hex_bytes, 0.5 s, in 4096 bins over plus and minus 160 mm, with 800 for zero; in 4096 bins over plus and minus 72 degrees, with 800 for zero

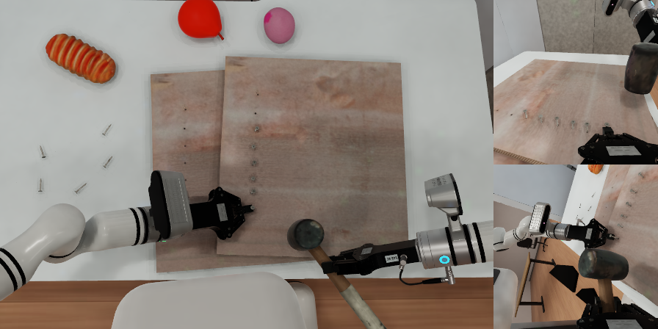R 161 760 6, -88 44 -15, 38 87 32, 24. L 28 832 104, 83 52 19, 22 0 -98, 1. Camera 881, 3 98 22, 100 -3 0

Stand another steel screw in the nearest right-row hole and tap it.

800800800800800800FFF7D880181F800800800FFF
